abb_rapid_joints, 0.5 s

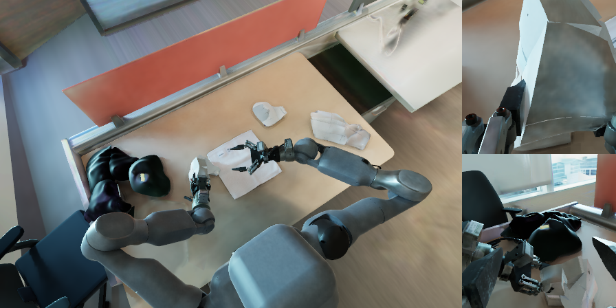R joints -118 9 74 123 74 3 -34, 408 -127 297, 45 88 -14, 89 -45 0, 88. L joints 136 71 -68 -122 -101 -22 -62, 498 4 87, 80 -30 -51, -47 -86 -23, 46. Camera 114 52 1155, 34 -20 -92, -51 -86 0
T_ROB_R: MoveAbsJ [-118.1,8.7,74.4,123.0,73.8,3.3,-33.6], vmax, fine, tool0;
T_ROB_R: g_MoveTo 87.6;
T_ROB_L: MoveAbsJ [135.6,71.3,-67.9,-122.4,-101.1,-21.7,-62.1], vmax, fine, tool0;
T_ROB_L: g_MoveTo 46.2;

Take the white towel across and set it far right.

T_ROB_R: g_MoveTo 88.1;
T_ROB_L: MoveAbsJ [126.1,66.6,-70.6,-127.0,-107.1,-14.5,-55.7], vmax, fine, tool0;
T_ROB_L: g_MoveTo 1.0;
